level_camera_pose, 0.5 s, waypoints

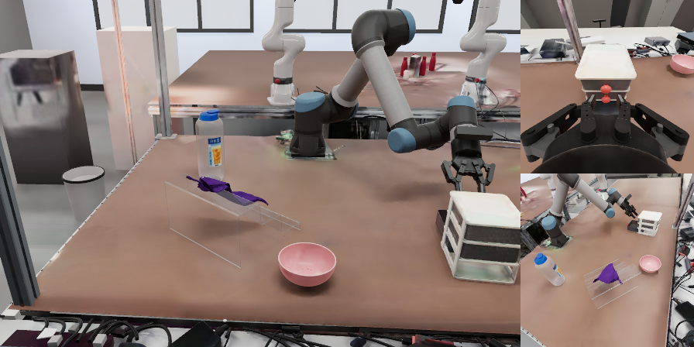R 559 497 1023, -14 62 -78, -99 0 17, 43. Camera 632, 0 40 92, 100 0 0
R640624506486562422401500517043

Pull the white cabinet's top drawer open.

R639626500486561422401500517043
